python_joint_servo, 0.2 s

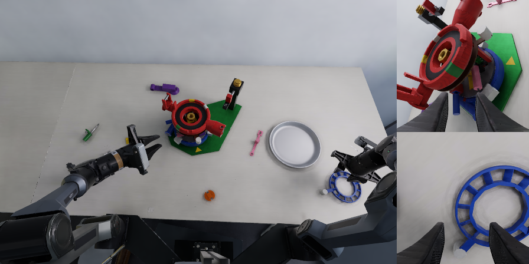R joints -44 100 -53 2 52 -4, 217 -473 69, -4 5 -100, -58 -81 -2, 43. L joints 10 78 -16 78 -53 14, 266 176 169, 61 -67 -41, -68 -18 -71, 25. Camera -17 24 871, 42 2 -91, 5 -100 0
right.servo_j([-0.770, 1.739, -0.928, 0.031, 0.903, -0.078])
right.gripper.move(0.043)
left.servo_j([0.175, 1.366, -0.279, 1.362, -0.921, 0.249])
left.gripper.move(0.025)

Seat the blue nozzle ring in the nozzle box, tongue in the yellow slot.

right.servo_j([-0.797, 1.767, -0.981, 0.070, 0.907, 0.227])
right.gripper.move(0.042)
